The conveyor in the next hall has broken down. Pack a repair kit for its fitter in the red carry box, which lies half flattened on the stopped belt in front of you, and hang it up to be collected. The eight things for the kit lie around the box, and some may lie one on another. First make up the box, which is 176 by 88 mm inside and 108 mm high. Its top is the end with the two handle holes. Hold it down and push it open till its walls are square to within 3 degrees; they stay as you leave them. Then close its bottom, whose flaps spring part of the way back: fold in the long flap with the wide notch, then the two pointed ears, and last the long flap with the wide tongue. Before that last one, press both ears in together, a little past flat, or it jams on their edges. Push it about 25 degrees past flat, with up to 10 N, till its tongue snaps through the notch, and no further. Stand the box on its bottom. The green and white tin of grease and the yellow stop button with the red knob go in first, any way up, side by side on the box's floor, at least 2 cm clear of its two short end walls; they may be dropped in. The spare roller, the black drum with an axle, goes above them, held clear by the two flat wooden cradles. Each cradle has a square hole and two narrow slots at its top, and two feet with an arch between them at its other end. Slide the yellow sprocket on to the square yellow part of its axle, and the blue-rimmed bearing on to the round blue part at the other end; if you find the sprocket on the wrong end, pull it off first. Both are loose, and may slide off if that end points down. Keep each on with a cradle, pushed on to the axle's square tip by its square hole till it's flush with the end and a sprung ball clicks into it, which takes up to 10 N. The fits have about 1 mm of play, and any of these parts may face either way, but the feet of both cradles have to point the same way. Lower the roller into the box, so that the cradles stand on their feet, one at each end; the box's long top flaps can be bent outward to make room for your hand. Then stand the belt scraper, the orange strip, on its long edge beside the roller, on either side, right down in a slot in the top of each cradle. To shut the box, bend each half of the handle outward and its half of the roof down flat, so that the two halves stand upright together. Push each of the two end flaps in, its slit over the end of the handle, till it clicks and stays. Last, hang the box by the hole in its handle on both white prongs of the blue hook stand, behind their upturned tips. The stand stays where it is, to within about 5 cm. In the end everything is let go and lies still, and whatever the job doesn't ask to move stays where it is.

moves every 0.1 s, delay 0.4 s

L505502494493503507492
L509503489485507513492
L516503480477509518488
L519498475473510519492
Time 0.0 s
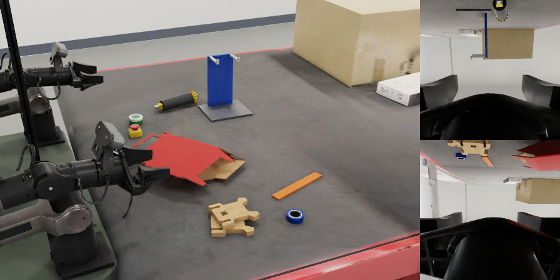C528 R472632469587518546453503588086 L416632604592510538462498593086

L523498471472508521488
L524500469472506523491
L526502468475501524487
L525503469479497526491
L526504470485493526488
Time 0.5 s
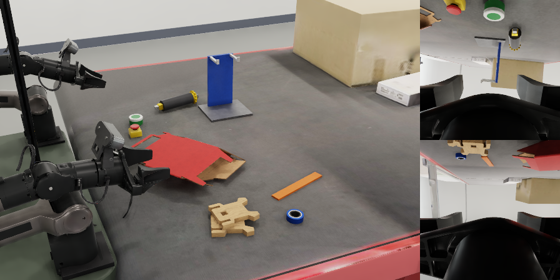C528 R472632469587518546453502588086 L420636598589539523470511595070

L527504470488491526492
L527507468493488524488
L526508468497485522491
L526509466502482519488
L525510466505481517491
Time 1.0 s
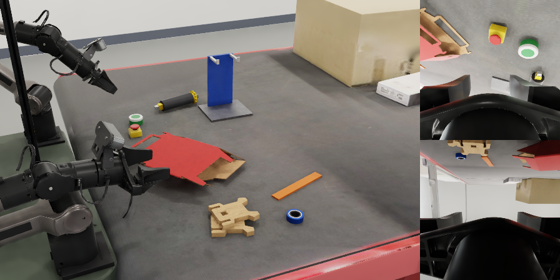C528 R472632469587518546453502588086 L430638585568573505464528589050

L525509464509479512491
L523509463511477509495
L520508464513477503500
L518505467514477499500
L510506481514480499500
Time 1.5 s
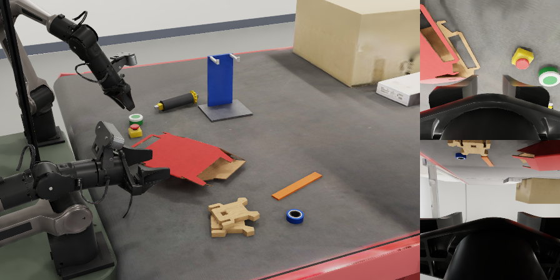C528 R472632469587518546453502588086 L444645567542590512441517579032

L504506494515483500500
L498496507512488500500
L495485515510491499500
L494477517508494498500
L494474518507495498500
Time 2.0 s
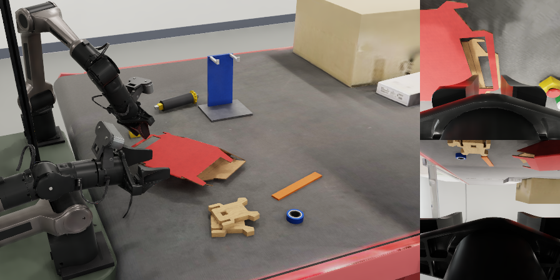C528 R472632469587518546453502588086 L454657546532590530424506564029

L494474518507496499500
L493475518507496499500
L493478516507496499500
L493484514506496500500
L493491511505497501500
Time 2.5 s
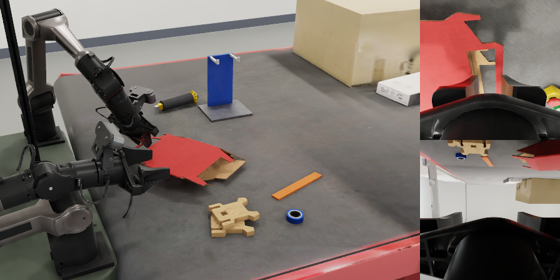C528 R472632469587518546453502588086 L455661545530589535420503560029

L494496508503498502500
L495498506503498502500
L495499506503498502500
L495500505503498502500
L495500506503498502500
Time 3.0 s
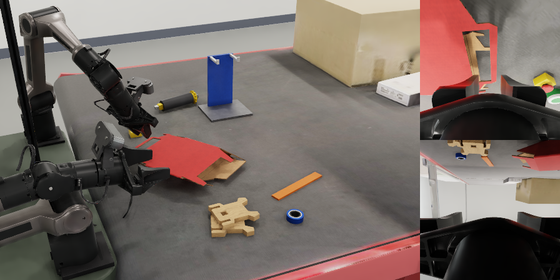C528 R472632469587518546453502588086 L455655548531587539419503559029

L495500506503498502500
L495500506503498502500
L495500506503498502500
L495500506503498502500
L495500506503499502500
L495500506503499502500
L494508508503497503500
L492516510504496505500
L493522509504497504500
L494524507503498504500
L497522504
L500519500
L502516497
L504514495498501499500
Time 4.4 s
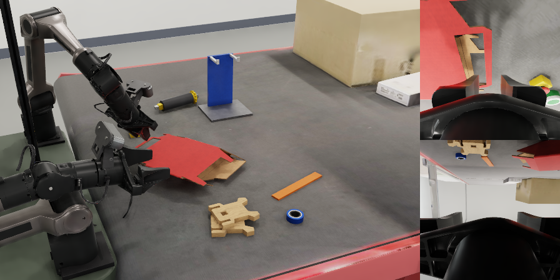C528 R472632469587518546453502588086 L453658550528586542418499557029

L505512494497502499500
L505510493496502499500
L505509493496503498500
L505508492496503498500
L506508491496503498500
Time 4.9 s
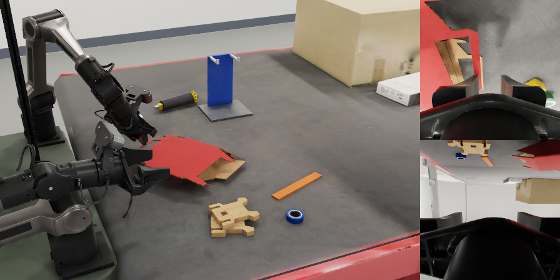C528 R472632469587518546453502588086 L452662552525585546416495554029

L507507490495503498500
L507507490495503498500
L507506490495503498500
L507506490495503498500
L507505490495503498500
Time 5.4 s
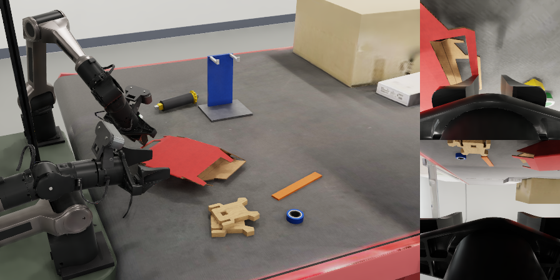C528 R472632469587518546453502588086 L451663553525585547416494554029

L506504491495503498500
L504502493497502498500
L502501496
L501500498
hold
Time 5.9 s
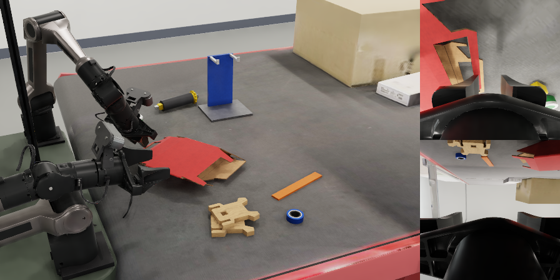C528 R472632469587518546453502588086 L452664552526585545417496555029

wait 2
L502498499
L504496498
L506496496
L508496495
L507499496
L505501498
L503504499
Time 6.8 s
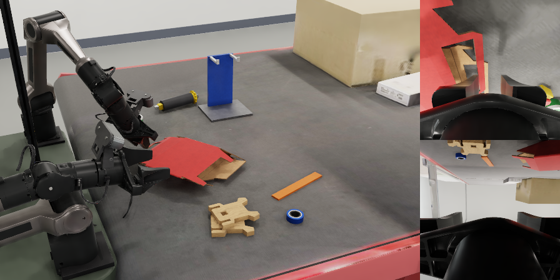C528 R472632469587518546453502588086 L453665550527586543417498556029

L502506499
L503507499
L503507499
L503505499
L501503500
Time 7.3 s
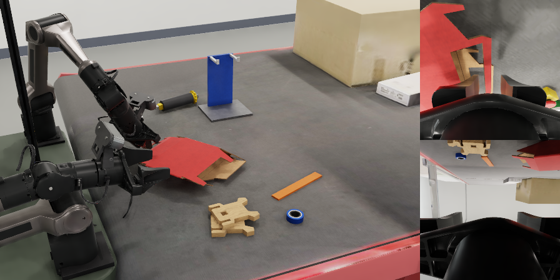C528 R472632469587518546453502588086 L454667549527586544417497556029

hold
hold
hold
hold
L501499501500500500494
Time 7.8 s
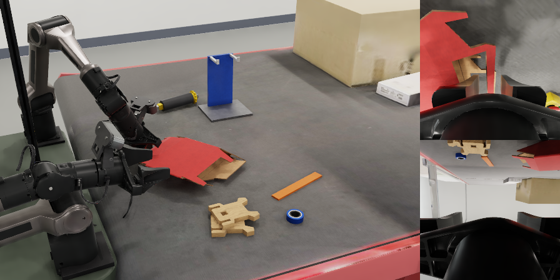C528 R472632469587518546453502588086 L455669548527586543417498556029

L500500501500500500494
L500500500500500500488
L500500500500500500488
L500499500499500500489
L500499500499500500492
L500499500500500500494
L500499499500500500494
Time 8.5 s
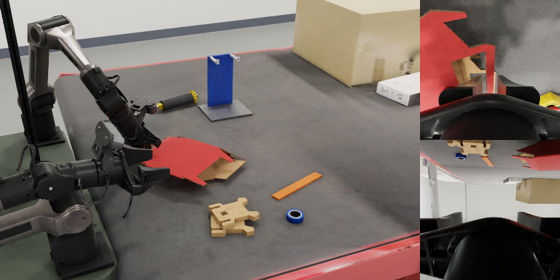C528 R472632469587518546453502588086 L455669549527586543417498556016

L500499499500500500495
L500499500500500500495
L500499500500500500504
hold
hold
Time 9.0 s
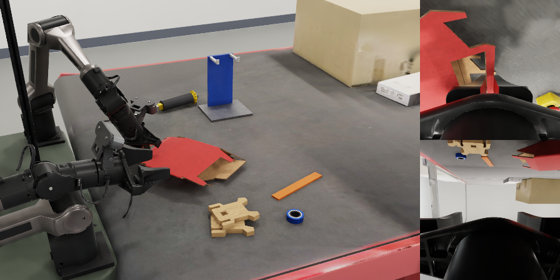C528 R472632469587518546453502588086 L455669549527586543417498556009

hold
L502500507500505500500
L504500514500511500500
L508500522500518500500
L513500528500522500500
L517501531500527499500
L521501533500530499500
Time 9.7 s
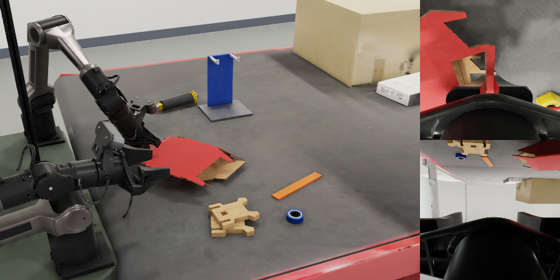C528 R472632469587518546453502588086 L455669549528586543419498558009

L524499532502532500500
L526497530504533502500
L528496527506534502500
L530495524507535502500
L532494520507534501500
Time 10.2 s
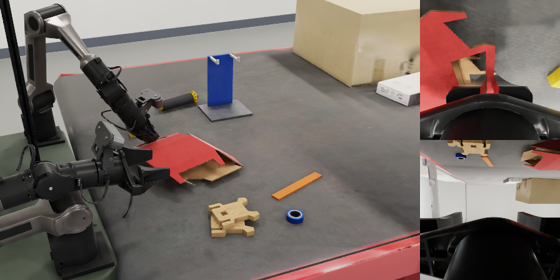C528 R472632469587518546453502588086 L459669562539586532441496581009

L533494516507533500500
L534493511505531498500
L536493505504529497500
L536492502503527495500
L536492500502525495500
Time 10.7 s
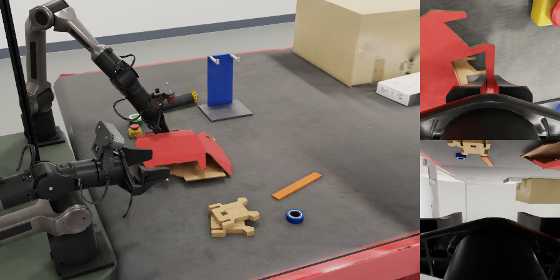C528 R472632469587518546453502588086 L469668576545586523483483597009

L535491498501523494500
L535490496500521493500
L535488494500520491500
L535487494500518490500
L536485495500517489500
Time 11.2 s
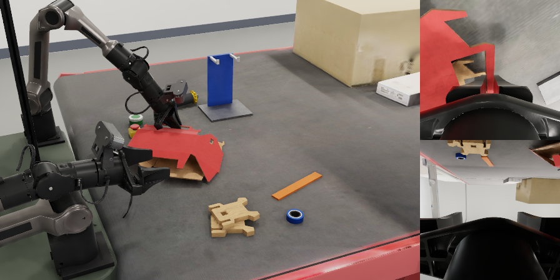C528 R472632469587518546453502588086 L477668582549586513521474594009

L536484495500516489500
L536483496501516488500
L536482496501515487500
L536481497501515487500
L537480497501515487500
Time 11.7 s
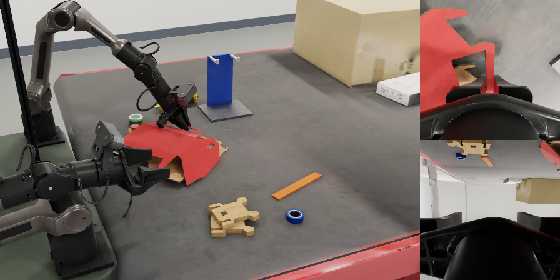C528 R472632469587518546453502588086 L484668582550587502548471583009

L537479496501516486500
L537478496501517486500
L536479495500517487500
L534479494499517489500
L531480494498514491500
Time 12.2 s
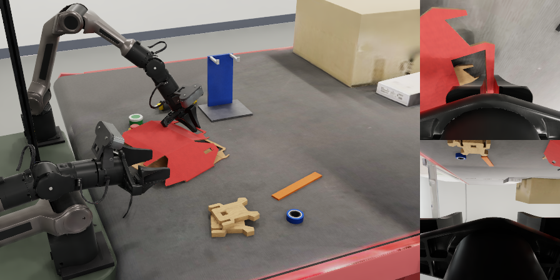C528 R472632469587518546453502588086 L491668579551585489569467565009

L528480494497512492500
L523481497496505492500
L519481500496499492500
L517481502495495493500
L517480503495493493500
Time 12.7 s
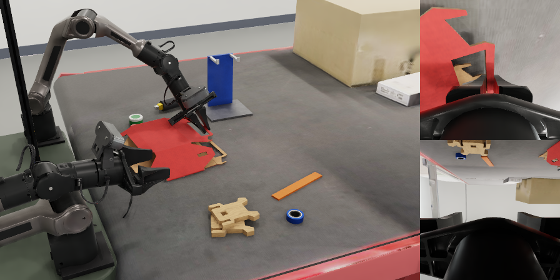C528 R472632469587518546453502588086 L498667575549583474584462539009

L517480503495493493500
L517480503495493493500
L515482503496494493500
L511486503497495494500
L507490502499496496500
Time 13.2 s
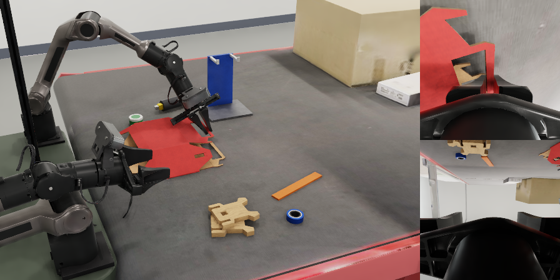C528 R472632469587518546453502588086 L500668574547583470587462533009

L504493501499498498500
L501496500
L500498499
hold
hold
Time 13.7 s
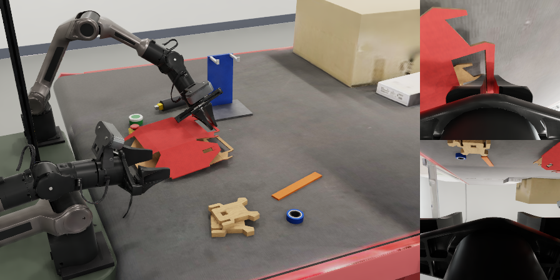C528 R472632469587518546453502588086 L503664574553579470583459538009

hold
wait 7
L501504500499500502490
L502509500498500505492
L502514501497500507492
L500521503497501509492
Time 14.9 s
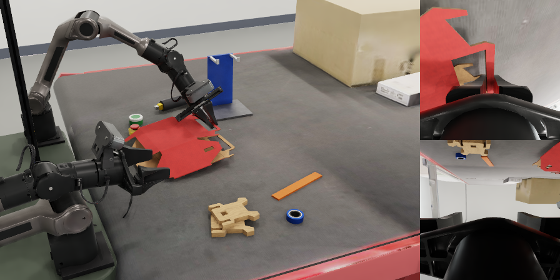C528 R472632469587518546453502588086 L504663575554578470582459539009

R500503505497496508490 L498518503498501507518
R499506511493494515490 L497513502499501505518
R500503508494494513494 L497509501501501503513
R503498510494495514488 L494497499
R505498513492496517488 L490487498
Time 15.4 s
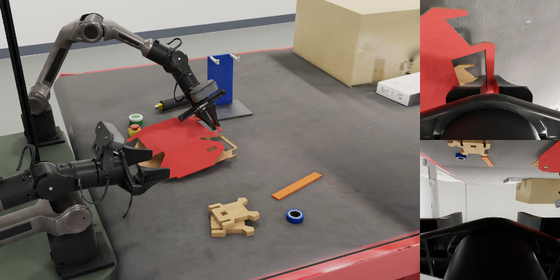C528 R472633469587519546453502588084 L505665574550580467584465542010

R507500519490497521483 L486477496500500502500
R509502522489498522488 L483471496500498503500
R511505525490500524483 L477475500498488507495
R513506526490501524488 L471482505497479512495
R515508529491501524483 L468489508496471514493
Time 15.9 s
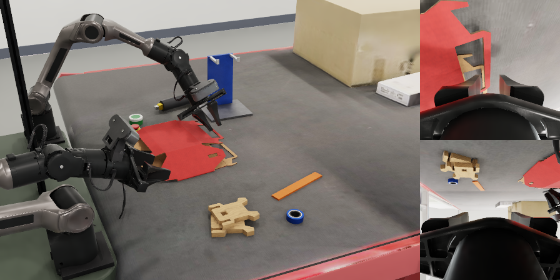C528 R472637474575545549447498585064 L504663575549581467584467543025

R515510531492500524488 L468493510496467515495
R515513534494499525484 L468497512496464513493
R517514536495499526489 L469500514497462511495
R518516539498498526483 L469504515498461509494
R518517542500497526488 L470507516498461508500
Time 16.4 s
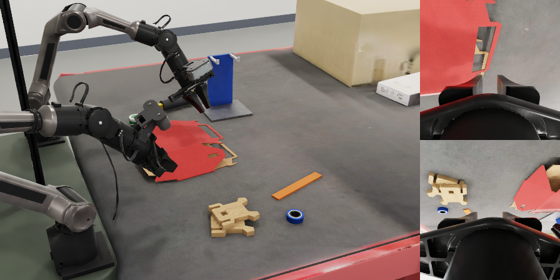C528 R477642486552574541448490585036 L496649576548584476573477564018

R519518545504496526483 L470511518499462506500
R519517547507496526488 L471513519500462505500
R519515548510496524500 L470517520502462504492
R517512548513495522500 L470519521504462503492
R513506543514495518500 L470522521506466502500
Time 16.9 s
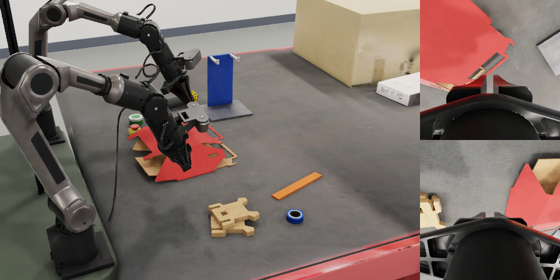C528 R486652502520591537453476585008 L484645581545589496529490595008

R510500539515495516500 L472523522507470502500
R500496528512495511500 L478527519507479502500
R492494520509495507500 L484530516507487503500
R487485512507495504500 L491525512507495503500
R489477510507496502500 L497518509507501503500
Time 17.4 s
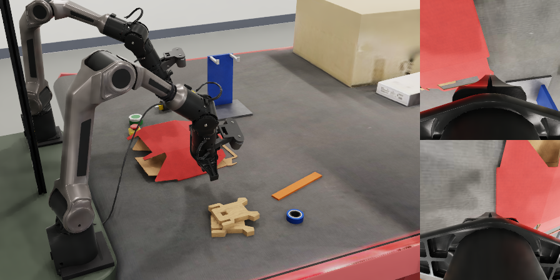C528 R498667520494589546462456581000 L472648586538591517474493596000

R489472508507496502500 L500514507507504503500
R488472508506496502500 L499514507508505504500
R487472507506496502500 L499514507508505504500
R487473507506496503500 L499514507508506504500
R487475506505496503500 L499512506506505504500
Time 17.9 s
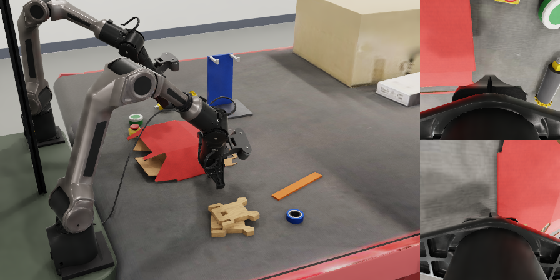C528 R500674524489587549464451579000 L467652589535590525454493588000

R488482504504496503500 L500507504504503503500
R491489503502497502500 L500503502503502502500
R495495502
R498498501
hold
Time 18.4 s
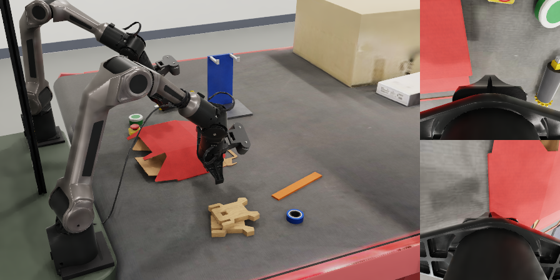C528 R499669525489585552464448577000 L467655591533590529457488589000

hold
hold
hold
R503506499500499500500
R506511497
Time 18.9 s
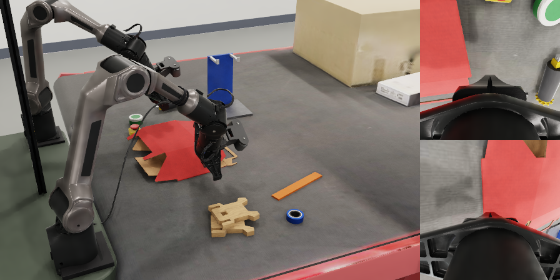C528 R497667526486584553463446576000 L467655591533590530459485590000

R505515497 L500506501
R504517497 L501512500
R504515497 L502517500
R504514497 L503520499
R504513496 L503520499
R503513495 L503520498
R502512495 L503520498498499498500
R502511495 L503520498
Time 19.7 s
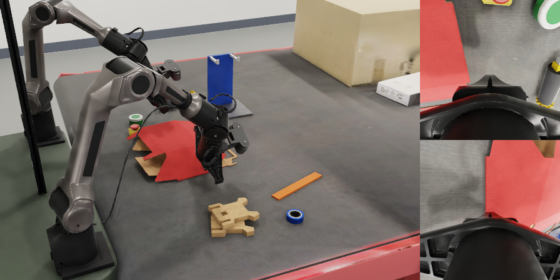C528 R498670527485583553461446574000 L467658591532590531459484590000

R501510495 L503513496
R501508495 L503507494
R501507495 L505502489
R501507495 L507500486
R501507495 L509497484
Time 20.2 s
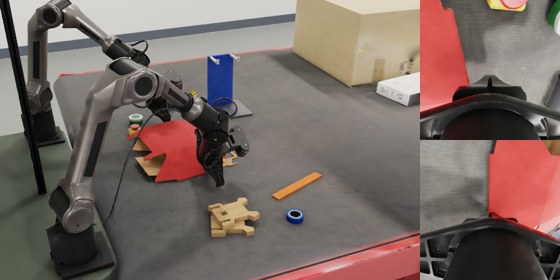C528 R498673527486583553460446574000 L468666591532590530458485590000

R501506495 L510496484
R500504497 L509491484
R499504498 L510487482
R498504499 L510481480497499498500
R497504499 L511477477497500497500
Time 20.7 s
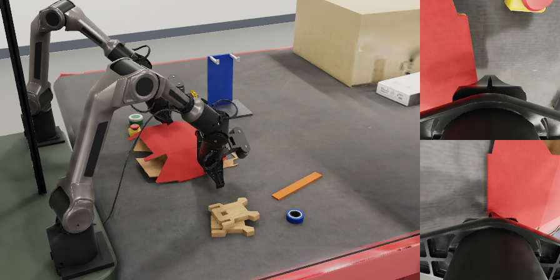C528 R499673526486583553461446575000 L470668587532590530459484590000

R497504499 L512476475497500497500
R498504499 L513476473496501497500
R497504500 L511482477496501496500
R496504501 L510486478496501497500
R495504502 L510488479497501497500
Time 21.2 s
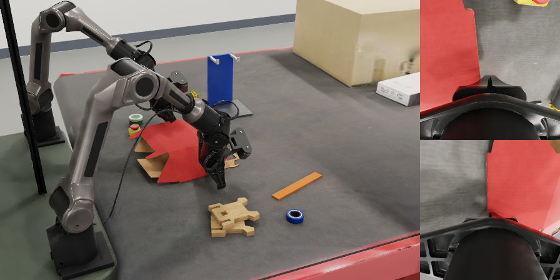C528 R500673525487583554462446575000 L471663584530589533458481589000

R494503502 L509489480497500497500
R493503502 L508491480497501497500
R492502503500498502500 L507493482497500498500
R492501503500497502500 L506495484497500498500
R492501503500497502500 L506496485497499498500
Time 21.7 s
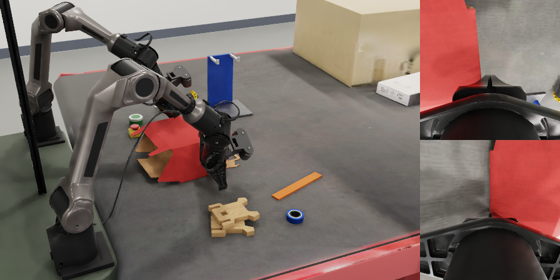C528 R501673525489584554463446576000 L475657578531589533458482589000

R492501503500498502500 L505496485497499498500
R492501503500498502500 L505496485497499498500
R492501503500498502500 L504496488497499499500
R492501503500498502500 L503497491
R493501503500498502500 L501498494
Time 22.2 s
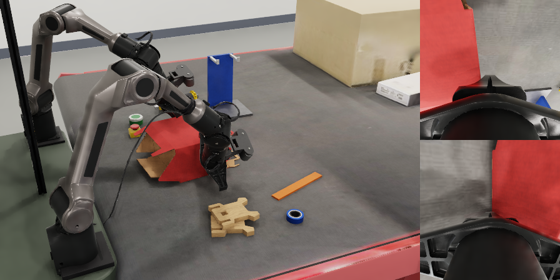C528 R501674524489584553463447576000 L477656574532589532459483589000

R493501503500498502500 L501497495
R493501502 L501497495
R493501502 L501497495
R493501502 L501497496
R493501502 L501497498
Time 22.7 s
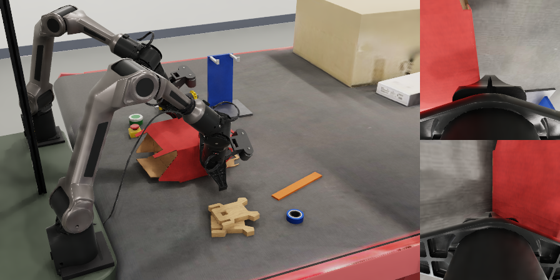C528 R501674525489584553462447576000 L478656572532590531458484589000

R493501502 L501498499
R494501502 L500498499
R496501501 L501498500
R497501500 L501498500
R497501500 L501498500
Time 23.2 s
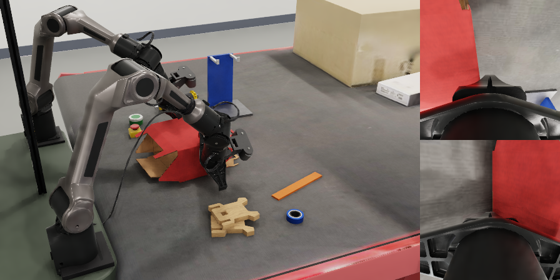C528 R501674525489584554462447576000 L478656571532590530458485589000

R497501500
R498501499
hold
hold
hold
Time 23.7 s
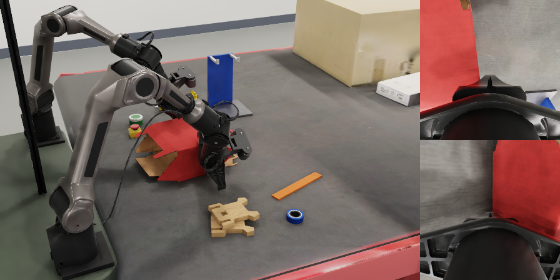C528 R500674525487584553462446575000 L478656571532590530458485589000

R503492493 L498488504
R506483487 L496478508
R510473481499501498500 L496472507498501500500
R516462477498502495500 L495472505497502501500
R515446478492505486500 L500482492486503502500
R510436481487506479500 L506491478476505503500
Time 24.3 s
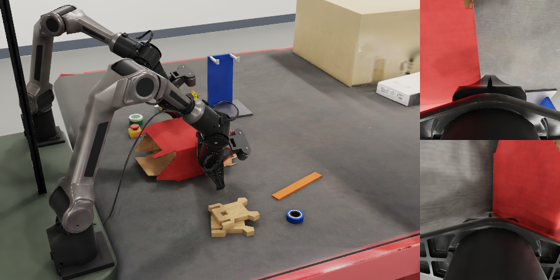C528 R498674525484583553462445575000 L478654570533590529458487590000

R500435488485509473500 L514496466467507502500
R492440494485510471500 L519498460462508500500
R486451501489511470500 L523499458464508498500
R485460506493511470500 L524500458467507497500
R483468515499508469500 L518510471478504497500
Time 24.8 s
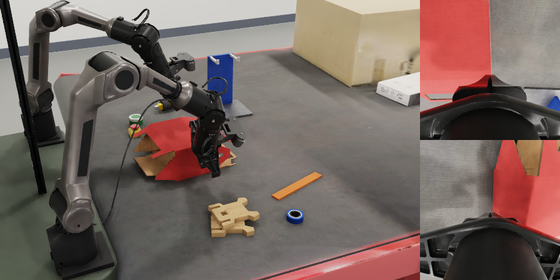C528 R494661518489591541458459581000 L479644566533594511461503592000

R483471524504504468500 L513519483487501497500
R479475535510498469500 L507520494494500499500
R475478544513493471500 L502517499496499501500
R473482548515488475500 L499513500497499502500
R472484550515485478500 L498511501497499502500
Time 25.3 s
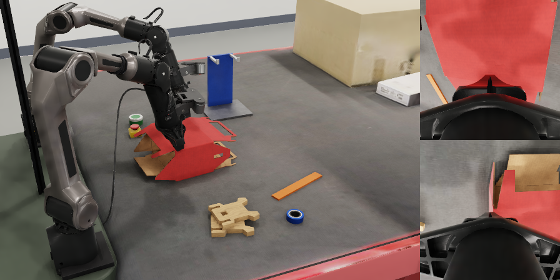C528 R479650517520596518457493590000 L485645552533590471470539587000

R487495541513488485500 L498512501497499503500
R500506532510491490500 L498513501498499503500
R509509524508494494500 L499511501498498503500
R511508520507495495500 L499511501497498502500
R511505519507495496500 L499511501497498502500
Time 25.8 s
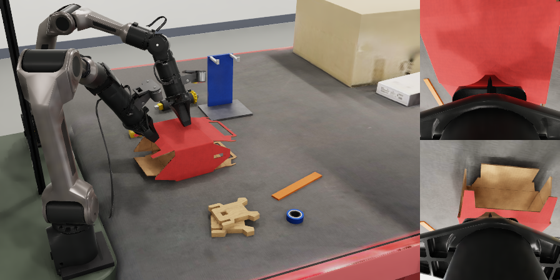C528 R463649528545585526448502585000 L485650551531590470470539587000

R511505518506495496500 L499511501498499502500
R513505518506496497500 L499511501497498503500
R516505518505496498500 L499511501497498503500
R515500517505496498500 L499510501498499502500
R513494515505496497500 L499510501
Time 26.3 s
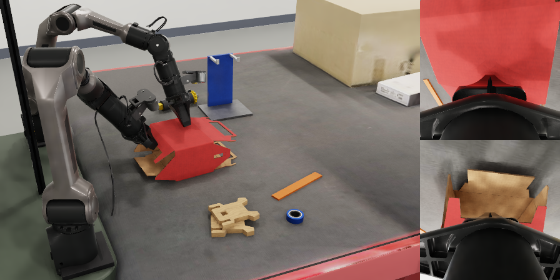C528 R463657532548582530445502584000 L485650551531590470470539587000

R499488512506497497537 L498509501
R487485510506498497537 L498509501
R476488517505504498540 L498509502
R470491524504510498536 L497509502
R469496532504518500540 L497508502
